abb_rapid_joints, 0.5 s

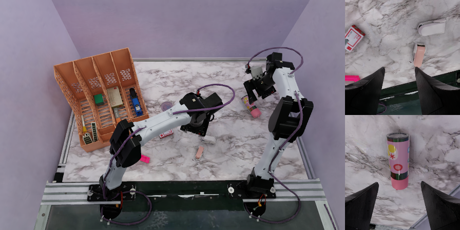R joints -11 121 106 -64 -9 -34, 419 -381 93, 22 11 -97, 41 -91 -1, 74. L joints -61 116 109 -69 -12 -39, 224 -50 135, 29 -11 -95, -33 -94 1, 52. Camera -146 58 961, 48 -2 -88, -2 -100 2
T_ROB_R: MoveAbsJ [-10.9,120.6,106.3,-64.3,-9.0,-34.3], vmax, fine, tool0;
T_ROB_R: g_MoveTo 74.1;
T_ROB_L: MoveAbsJ [-60.5,115.6,109.1,-69.0,-11.7,-38.6], vmax, fine, tool0;
T_ROB_L: g_MoveTo 52.1;

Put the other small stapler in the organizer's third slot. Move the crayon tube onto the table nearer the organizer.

T_ROB_R: g_MoveTo 74.0;
T_ROB_L: MoveAbsJ [-64.9,127.7,126.6,-81.5,-7.8,-39.8], vmax, fine, tool0;
T_ROB_L: g_MoveTo 53.3;
